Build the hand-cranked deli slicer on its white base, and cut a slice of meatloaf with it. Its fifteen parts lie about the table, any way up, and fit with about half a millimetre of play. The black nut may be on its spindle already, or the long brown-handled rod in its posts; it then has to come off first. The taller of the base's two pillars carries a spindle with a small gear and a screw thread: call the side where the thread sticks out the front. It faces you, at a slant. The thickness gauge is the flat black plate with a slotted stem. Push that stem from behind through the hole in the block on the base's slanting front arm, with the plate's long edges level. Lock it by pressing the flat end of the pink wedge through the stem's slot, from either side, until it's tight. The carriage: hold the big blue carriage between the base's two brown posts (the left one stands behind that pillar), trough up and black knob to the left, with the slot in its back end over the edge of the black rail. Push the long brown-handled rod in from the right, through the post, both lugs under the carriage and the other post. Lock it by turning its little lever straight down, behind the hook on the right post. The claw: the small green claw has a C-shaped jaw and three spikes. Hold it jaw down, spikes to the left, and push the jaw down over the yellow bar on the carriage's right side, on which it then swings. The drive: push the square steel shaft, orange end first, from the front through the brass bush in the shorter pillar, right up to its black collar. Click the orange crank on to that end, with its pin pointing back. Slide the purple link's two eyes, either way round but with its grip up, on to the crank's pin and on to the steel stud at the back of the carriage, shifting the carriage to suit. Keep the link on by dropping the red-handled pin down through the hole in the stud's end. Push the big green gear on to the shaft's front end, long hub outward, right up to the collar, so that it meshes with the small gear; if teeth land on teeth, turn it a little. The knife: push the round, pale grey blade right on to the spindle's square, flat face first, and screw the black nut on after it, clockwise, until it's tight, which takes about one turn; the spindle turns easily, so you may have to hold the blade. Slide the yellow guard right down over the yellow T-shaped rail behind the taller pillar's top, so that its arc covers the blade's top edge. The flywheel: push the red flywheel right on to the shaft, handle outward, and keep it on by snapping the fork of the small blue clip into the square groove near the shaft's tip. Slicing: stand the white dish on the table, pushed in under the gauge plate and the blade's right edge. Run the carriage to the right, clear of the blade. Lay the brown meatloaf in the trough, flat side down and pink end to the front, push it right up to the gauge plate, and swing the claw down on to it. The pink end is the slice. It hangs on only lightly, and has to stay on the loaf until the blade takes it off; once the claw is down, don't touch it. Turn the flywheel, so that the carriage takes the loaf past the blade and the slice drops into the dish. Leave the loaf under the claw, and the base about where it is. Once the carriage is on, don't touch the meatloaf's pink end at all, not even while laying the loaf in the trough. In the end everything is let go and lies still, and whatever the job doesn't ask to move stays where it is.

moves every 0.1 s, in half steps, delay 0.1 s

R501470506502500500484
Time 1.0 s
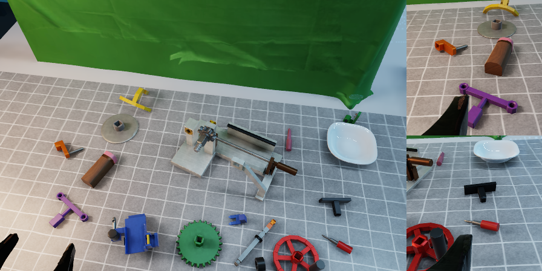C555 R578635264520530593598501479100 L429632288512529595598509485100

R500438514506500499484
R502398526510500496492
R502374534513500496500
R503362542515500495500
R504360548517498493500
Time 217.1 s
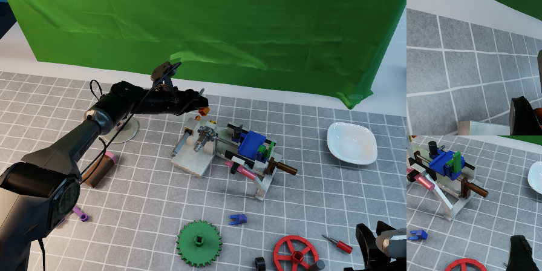C555 R563604286497553585599492508021 L501642380576551540564430468020

R499496504 L505478491504506497490
R499496506 L505478493504506497490
R501496506 L505478491504506497490
R501496506 L505478491504506497490
R501496506 L505478491504506497490
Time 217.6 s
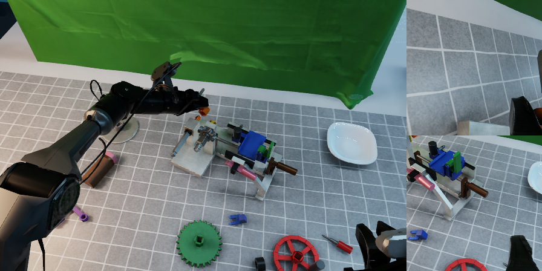C555 R563604286497553585599491508021 L502642380576551540563430468020

R499496504 L505478491504506497490
R499496504 L505478491504506497490
R501496506 L505480493502506498490
R501498506 L505486495
R501496506 L504492497
R501496504 L502492502
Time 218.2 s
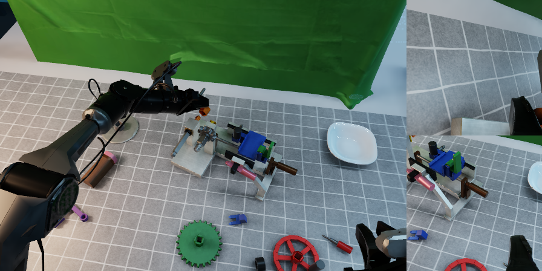C555 R563604286497553585599492508021 L502640379578550538562429466020

R499496504 L502492502
R499498504 L500490502
R501498506 L500490502
R501496506 L502492502
R501496506 L502492502
R501496504 L502492502
R499496504 L497490496504500497490
R501496506 L489492484506498499490
R499496506 L486494478506498501490
R501496506 L489498486506498501490
R499496504 L492498499504496499490
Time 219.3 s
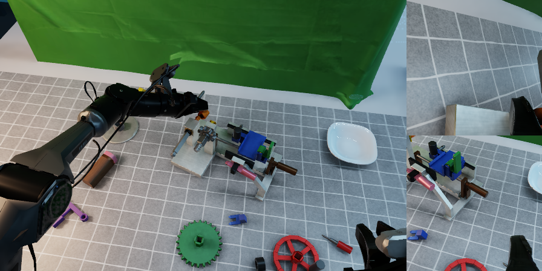C555 R563604286497553585599491508021 L501639375579549537561430464020

R501496504 L495500505
R501496504 L495500505
R501496506 L495500505
R499496506 L495500505
R499496504 L497500505
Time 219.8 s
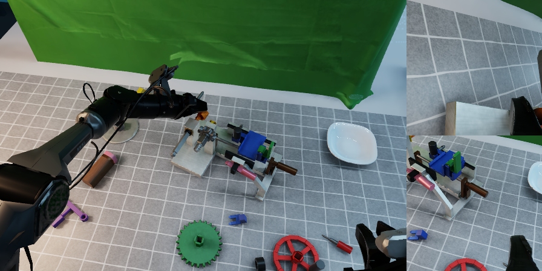C555 R563604286497553585599491508021 L501639375579549538561429464020

R499496504 L497500507
R501496506 L497500505
R501496506 L497500505
R501496506 L499500504
R501496504
R499496504
R499496504
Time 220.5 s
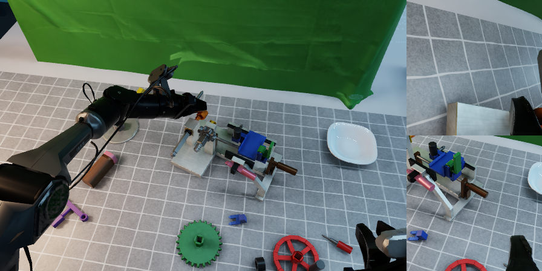C555 R563604286497553585599492508021 L501639375578549538561430464020

R501498504
R501498504
R501498504
R501498504
hold
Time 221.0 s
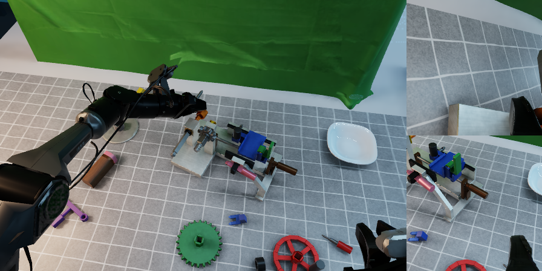C555 R563604286497552585599491508021 L500639376578549539562430464020

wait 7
L500500500
L498498500
L496498501500502500490
hold
hold
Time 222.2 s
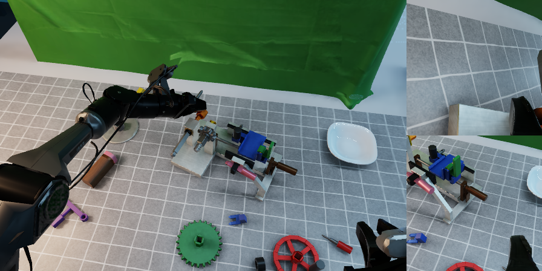C555 R563604286497551586599491508021 L500639376578548540562430464020

hold
hold
hold
hold
L502504498
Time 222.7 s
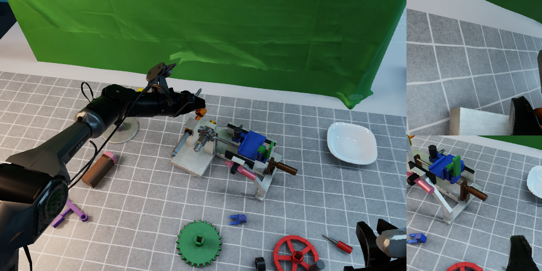C555 R563604286497551586599491508021 L500638377578548540562430464020

L502504498
L502504498
L502504498
L502506498
L502506498
L501506496
L501506496
L502506498
L502506498
L501504496
L501506496
L501506496
L501506496
L501504496
L501504496
L501504496
L501504496
L502504498
L502504498
L500504498
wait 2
L502504498
L501506496497500496490
L501506494
L498506490
L496502490
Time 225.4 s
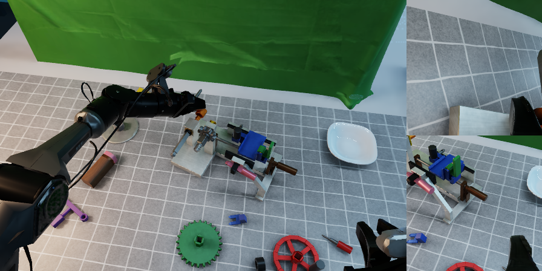C555 R563604286497551586599491508021 L500639376578548539561429465020

L496498490
L496492490
L496492490
L497496492
L497496496
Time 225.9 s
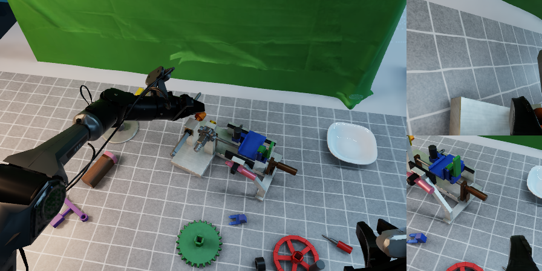C555 R563604286497551586599491508021 L499640374579548539561429465020

L498496498
hold
L500496498
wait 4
L497498494
L496500490
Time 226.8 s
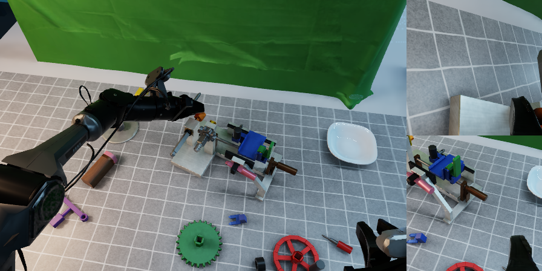C555 R563604286497551586599491508021 L499639374579548539561429465020

L494500487
L494500487
L494500491
L494498491
L494498489
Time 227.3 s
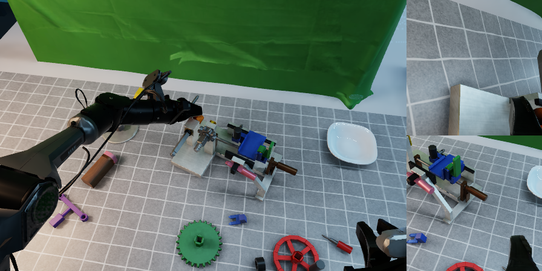C555 R563604286497551586599491508021 L497639371579548539560429465020

L496498490
L499498494
L499500494
L501500494
L499500494
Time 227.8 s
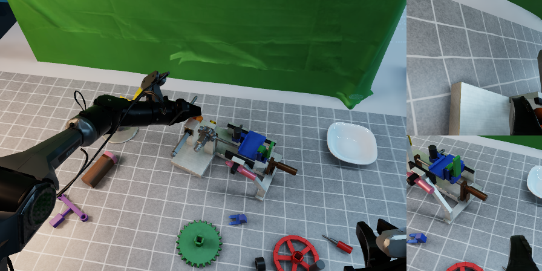C555 R563604286497551586599491508021 L497639371579547540561428465020

L499500494
L499500494
L501500494
L501500494
L499500494
L499500494
L499500494
L501500494
L501500494
L500500500500500500490
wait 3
L500500500500500500517
L500500500500500500517
L500500500500500500514
hold
L477486486
L452472472500502502500
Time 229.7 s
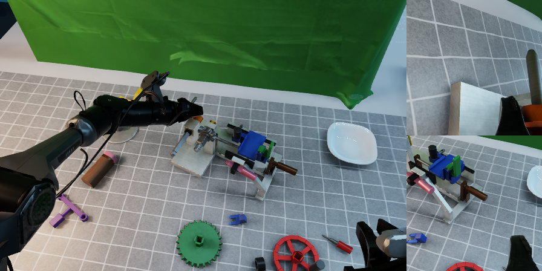C555 R563604286497551586599491508021 L496639370578547540561429465035

L435456442512510520500
L431446421525518536500
L434450402534528553500
L437458393537532561500
L465468394544542557500
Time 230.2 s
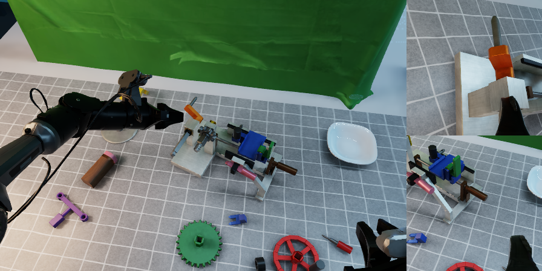C555 R563604286497551586599491508021 L483627354571558539569450448035

L492472398550550554500
L531474407554560543500
L558476413557566537500
L569476417558568530500
L571476419560568528500
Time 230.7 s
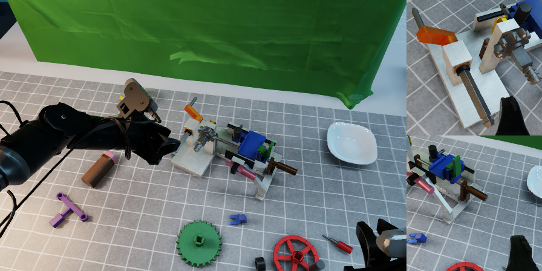C555 R563604286497551586599491508021 L489620334569564532546495412035

L565482418560568528500
L561488416558568529500
L549514410553568533500
L543536407548568540500
L525564410541566550500
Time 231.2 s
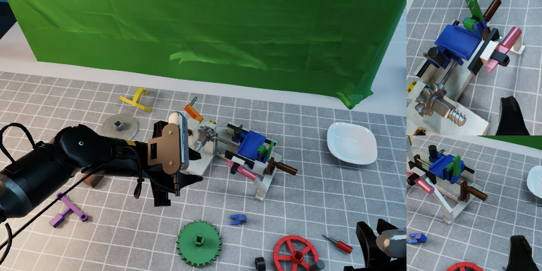C555 R563604286497551586599491508021 L500618316571567523500532405035

L510584415536564557500
L495590426535562561500
L486588433535562563500
L480578445537562561500
L475574452539562560500
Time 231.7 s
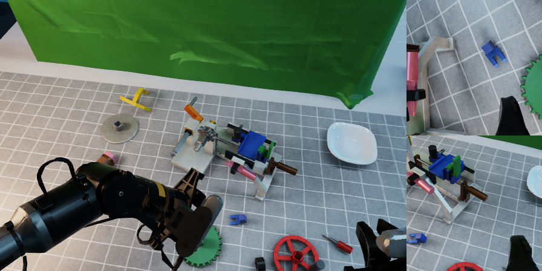C555 R563604286497551586599491508021 L501633297547587514439543433035

L473566462541562558500
L474560470542562556500
L480546479544562553500
L485538484545564551500
L493526493544560545500
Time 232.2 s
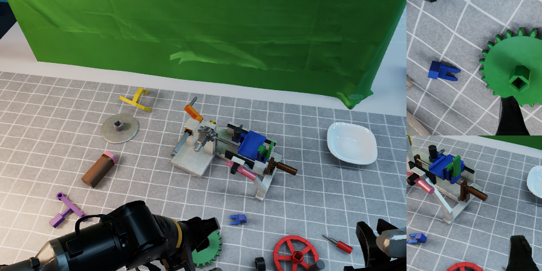C555 R563604286497551586599491508021 L497642290522594526406527481035

L498518498546556541500
L506512501540550534500
L510508500537544528500
L512516508528532521500
L510526512519522515500
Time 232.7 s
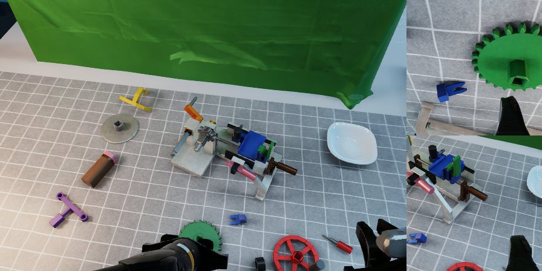C555 R563604286497551586599491508021 L498643289516589544402508518035

L508524511510512510500
L507518505505506505500
L510512500
L510510500
L510510500
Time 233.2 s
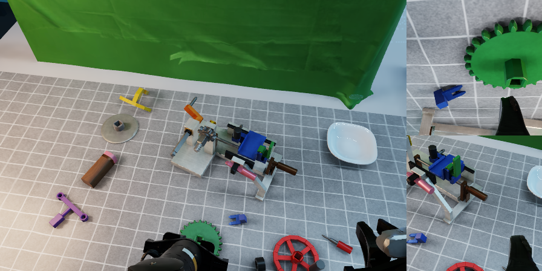C555 R563604286497551586599491508021 L497645291513587548403501524035

L508510499
L508510499
L510510500
L510510500
L510510498
L510508500
L510508500
L510510500
L510510500
L510508500
L510508500
L510508500
L510508500
L510508500
L508506499
L506504499
L504502499
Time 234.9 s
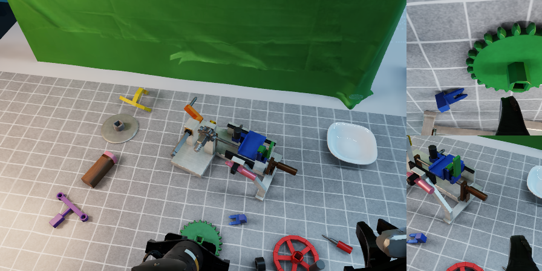C555 R563604286497551586599491508021 L498646290513587548403501525035

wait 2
L502502498
L503504495
L503502495
L502502498
hold
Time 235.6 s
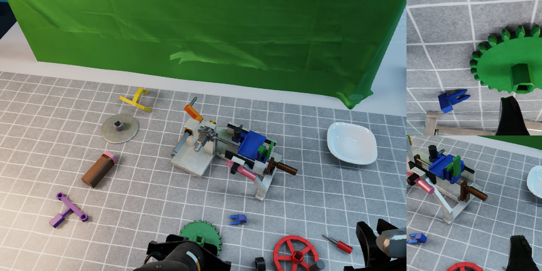C555 R563604286497551586599491508021 L498646290513587548403501525035

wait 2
L504522513
L510564537
L512580545
L506560533
L501526516
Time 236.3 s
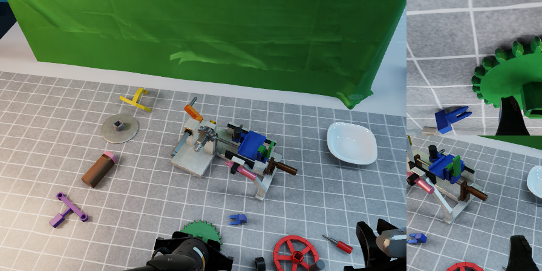C555 R563604286497551586599491508021 L500655294513587548403500526035

L499506508
L497500505
L496500503
L496500503
L496502503
L496502503
L496500503
L496500503
L496502503
L496502503
L496500503
L496500503
L496502503
L496502501
L496502501
L496502501
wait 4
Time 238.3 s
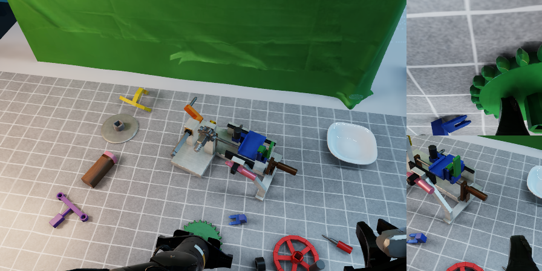C555 R563604286497551586599491508021 L500658296513587548403501525035

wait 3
L500498500500500500464
L500498500500500500464
L500498500500500502478
L500498500500500502481
L500498500500500500481
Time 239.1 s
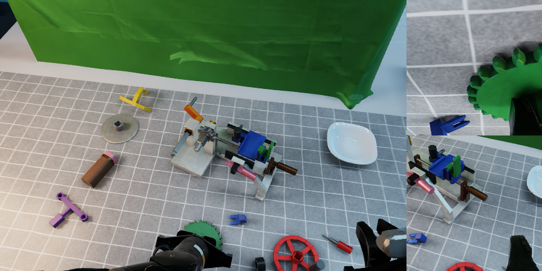C555 R563604286497551586599491508021 L500658296513587548403501525020

L502498502500500500481
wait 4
L501468504502502498490
L503438506503502491490
L508414525511514468490
L511400541517522444490
L510408537516522428490
L512416524513520423490
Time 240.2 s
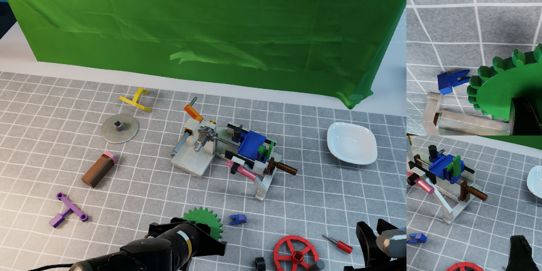C555 R563604286497551586599491508021 L500645301535578551408520532020

L509442515493496426490
L508464513471474428490
L507484515454456433490
L503494518446448436490
L501500520441446439490
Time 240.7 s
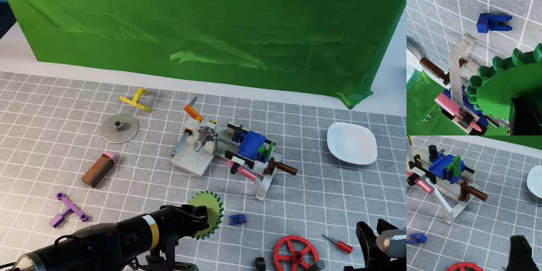C555 R563604286497551586599491508021 L500639305558565550421559515020

L500508522439446440490
L500508522439446440490
L498506521439448442490
L498502523439448440490
L496500523438448438490
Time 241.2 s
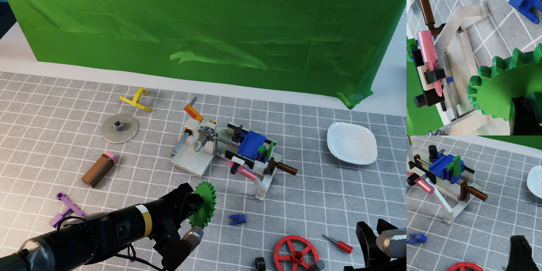C555 R563604286497551586599491508021 L498642312562561548458579455020

L494500523439450440490
L492498524438450438490
L490496524438450438490
L490496524440450437490
L488494524440452437490
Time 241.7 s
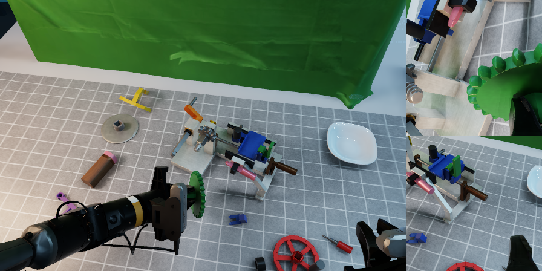C555 R563604286497551586599491508021 L495643317567557548504562422020

L486492527440452435490
L482490527438452434490
L482490527440452433490
L480490528440454433490
L478488526440454433490
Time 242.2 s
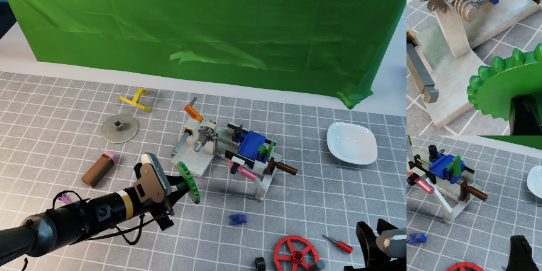C555 R563604286497551586599491508021 L490645324571549551554510416020

L474486527441454431490
L472486527441456431490
L474486525446460434490
L474486525451464438490
L479486520458470444490
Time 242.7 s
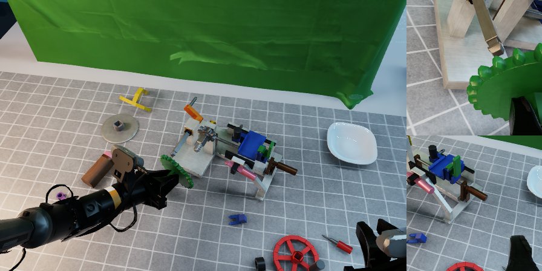C555 R563604286497551586599491508021 L483645329572540556569455444020

L481486518463472450490
L489486518473480462490
L498486523483486471490
L503486518491492481490
L504480513500496486490
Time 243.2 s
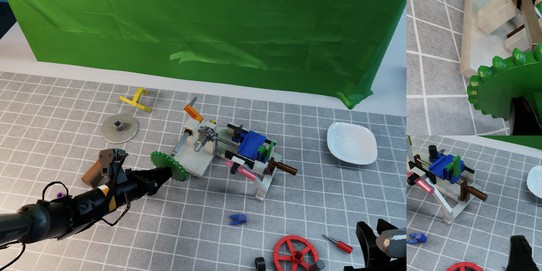C555 R563604286497551586599491508021 L480646332572537559564431466020

L506478511505498491490
L506478509505498493490
L505478507505500493490
L505480507505500493490
L505480507505500493490
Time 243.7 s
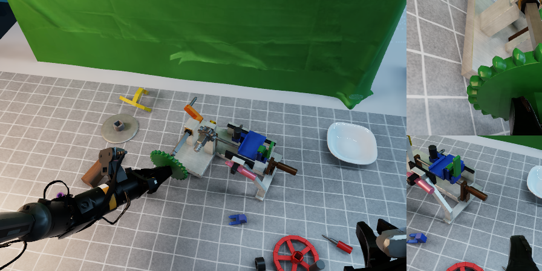C555 R563604286497551586599491508021 L480646333572537559563429467020

L505480507505500493490
L505478507505500493490
L507478507505500493490
L507480507505500493490
L507478507505500495490
L507478507505500495490
L507480507505500495490
L507480507505500495490
L505480507505500495490
L505480507505500495490
L505480505505500495490
L507480505505500495490
L507480505505500495490
L507480505505500495490
L505480507505500495490
L505480507505500495490
L505482505505500495490
L505482505505500495490
L505482505505500495490
L508482509503500493490
L511478516502500489490
L511478518502500487490
L510482512500502490490
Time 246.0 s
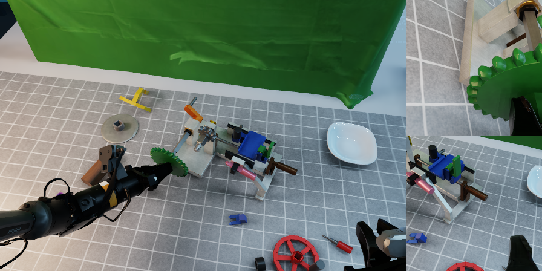C555 R563604286497551586599491508021 L481644335572534560561427468020

L507486507501502494490
L505488503
L505490503
L505490503
L505490503
L504490501
L504490501
L504490501
L504490501
L504490501
L504492501
L504492501
L504492499
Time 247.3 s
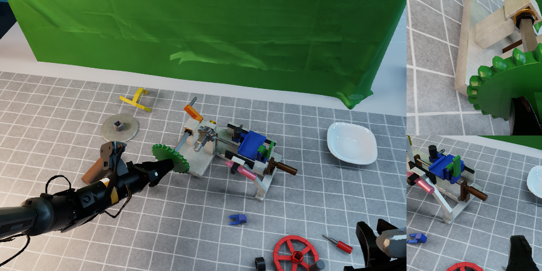C555 R563604286497551586599491508021 L481643336573533560559426468020

L502494500
L502494500
L502494500
L502494500
L502494500
L502494500
L502496500
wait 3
L503496506
L506496511500500498490
L506498511
L506502511
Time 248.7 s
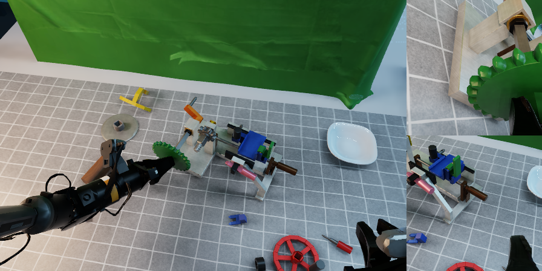C555 R563604286497551586599491508021 L482642337574531560558425468020

L508504511
L508504511
L508504513
L509504515
L506506513
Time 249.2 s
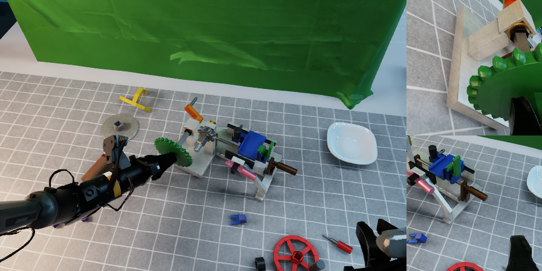C555 R563604286497551586599491508021 L483642339574531560558425468020

L506506513
L509504515
L508504513
L509504515
L509504515
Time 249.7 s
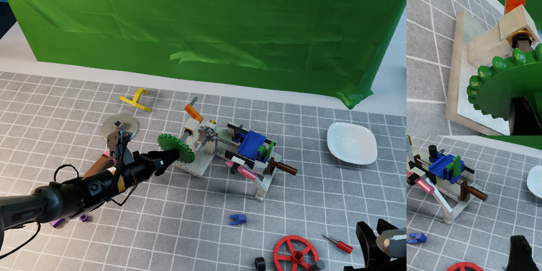C555 R563604286497551586599491508021 L484642342574531560558425468020

L507504515
L507502515
L507502515
L507502515
L507502515
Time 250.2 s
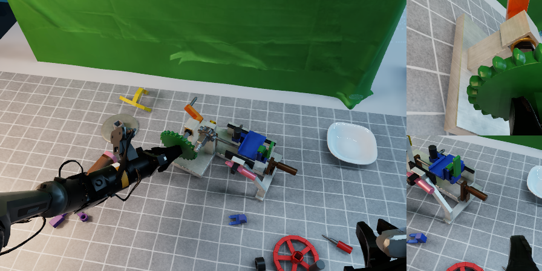C555 R563604286497551586599491508021 L486642345574531560558425468020

L507502517
L507502515
L507502515
L507502517
L507502515
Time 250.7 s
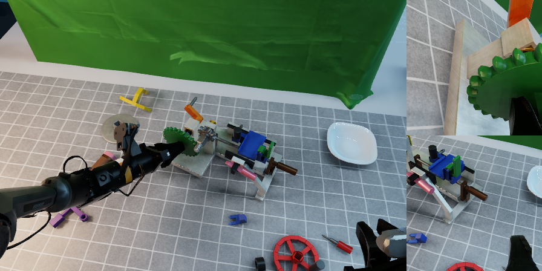C555 R563604286497551586599491508021 L487642347574531560558425468020

L504502510
L501502506
L501502504
L501502504
hold
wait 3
